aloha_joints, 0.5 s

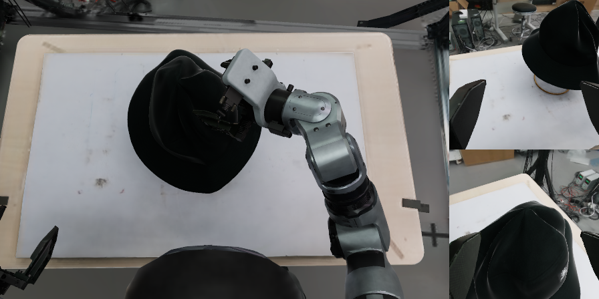R joints -64 -17 10 -10 7 66 51, 356 32 357, 42 80 -43, 89 -46 2, 81. L joints 12 18 79 -40 -23 50 -83, 152 290 328, 91 -32 -27, -32 -94 5, 82. Camera 111 7 860, 29 1 -96, 3 -100 0
[0.203, 0.321, 1.374, -0.699, -0.397, 0.881, -1.442, 1.00, -1.113, -0.295, 0.169, -0.178, 0.116, 1.156, 0.887, 0.99]

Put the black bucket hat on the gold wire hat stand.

done
